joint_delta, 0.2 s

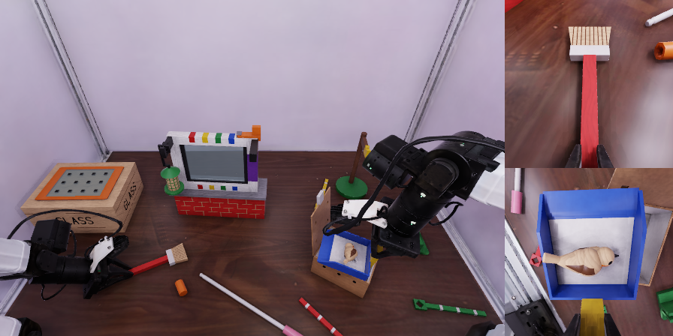R joints 39 73 71 -78 -3 -32, 174 -249 187, 10 15 -98, 94 -34 4, 20. L joints 8 81 17 -5 47 62, 221 306 14, 34 -70 -63, -89 -45 1, 13. Camera -158 -20 663, 77 2 -64, 2 -100 -1

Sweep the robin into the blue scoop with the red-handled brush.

R426542480559506491480 L498499501501493500487
